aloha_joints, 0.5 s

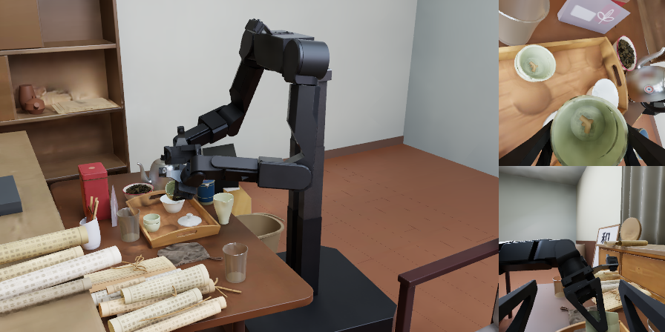R joints -13 23 30 -76 -7 58 -43, 461 -44 250, 16 93 34, 99 -17 0, 87. L joints 7 -7 -19 91 46 5 -62, 512 33 147, 33 -65 -68, -23 -75 61, 63. Torso joints 60. Base. Camera 848 1666 838, -33 -88 -34, -94 35 0
[0.119, -0.117, -0.324, 1.587, 0.807, 0.080, -1.090, 0.63, -0.229, 0.405, 0.515, -1.320, -0.123, 1.009, -0.757, 0.87, 0.060, 0.000, 0.000, 0.000]

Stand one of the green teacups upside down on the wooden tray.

[0.057, -0.061, -0.175, 1.633, 1.085, 0.047, -1.158, 0.48, -0.229, 0.405, 0.515, -1.320, -0.123, 1.009, -0.757, 0.88, 0.060, 0.000, 0.000, 0.001]
